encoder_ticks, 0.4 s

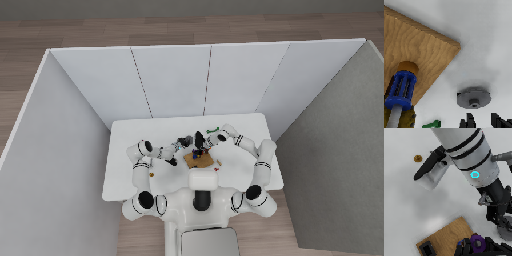R joints 61 89 -130 -79 80 62 -33, 371 -11 156, 10 42 -90, 99 -7 8, 26. L joints -78 -96 20 -67 -154 -24 27, 482 46 69, 58 -41 -70, 58 82 0, 31. Camera -120 43 1356, 48 -3 -88, -4 -100 1
2738,3059,569,1145,2959,2755,1672,26,1157,961,2274,1282,293,1775,2350,31

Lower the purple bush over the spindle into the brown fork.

2738,3062,566,1149,2959,2756,1672,23,1157,961,2274,1282,293,1775,2350,30
